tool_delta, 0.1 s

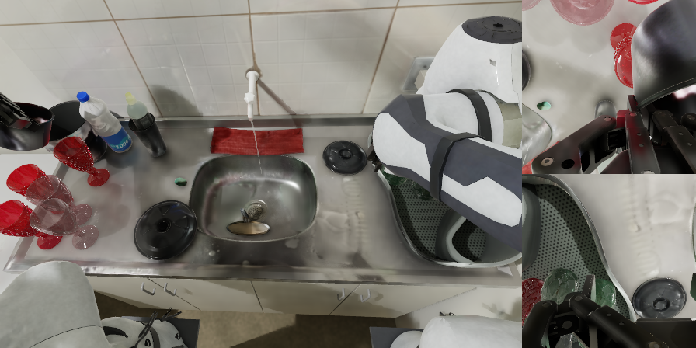R 263 533 340, 3 100 8, -96 0 29, 88. L -599 482 485, 9 98 18, -71 -7 71, 8. Camera 914, -5 83 55, 100 7 0

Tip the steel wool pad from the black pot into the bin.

R500500500500500500501 L480472505493491484492
